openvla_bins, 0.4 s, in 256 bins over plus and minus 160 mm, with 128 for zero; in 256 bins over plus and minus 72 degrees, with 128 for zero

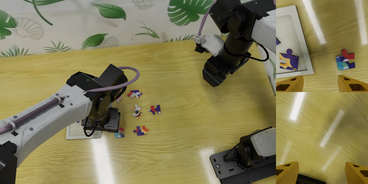R 234 -51 695, 1 43 91, 75 -60 28, 55. L -101 100 721, 1 41 91, 100 8 -4, 41. Camera 753, 0 -40 -92

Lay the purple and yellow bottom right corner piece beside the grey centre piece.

128 128 127 128 128 128 153 108 136 143 126 130 135 110
